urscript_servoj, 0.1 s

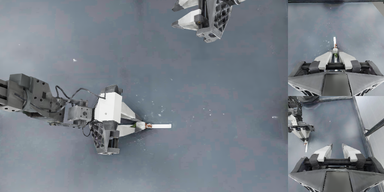R joints -46 2 35 69 29 -94, 226 -85 143, 6 76 -65, 100 -8 -1, 35. L joints 3 23 43 9 -30 -4, 6 14 18, -4 -81 -58, -100 4 1, 19. Camera -156 -4 795, 29 -1 -96, -2 -100 0
servoj([-0.7942, 0.0317, 0.6101, 1.2122, 0.5081, -1.6436]) # right
rq_move(111) # right
servoj([0.0475, 0.3939, 0.7538, 0.1631, -0.5279, -0.0704]) # left
rq_move(176) # left

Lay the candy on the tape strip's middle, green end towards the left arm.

rq_move(109) # right
servoj([0.0489, 0.4013, 0.7557, 0.1614, -0.5381, -0.0596]) # left
rq_move(224) # left
